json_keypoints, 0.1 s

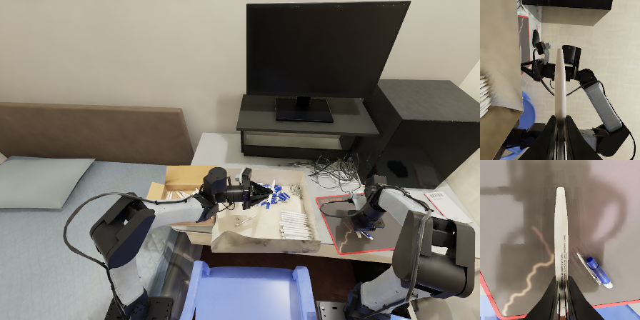R 266 -421 40, 7 -5 -100, 2 -100 5, 9. L 305 -79 208, 9 -99 -8, 8 -7 99, 9. Camera -105 -14 791, 70 4 -72, 3 -100 -3
{"right": {"points": [257.3, -414.9, 159.4, 265.6, -406.7, 39.1, 266.0, -435.3, 40.6]}, "left": {"points": [295.0, 39.9, 217.0, 306.6, -80.3, 222.3, 304.3, -78.3, 193.3]}}

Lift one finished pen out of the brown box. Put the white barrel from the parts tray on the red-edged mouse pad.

{"right": {"points": [256.5, -415.4, 157.6, 266.1, -405.7, 37.8, 269.0, -429.6, 38.5]}, "left": {"points": [295.0, 39.9, 216.9, 306.4, -80.1, 219.6, 304.5, -78.4, 195.6]}}
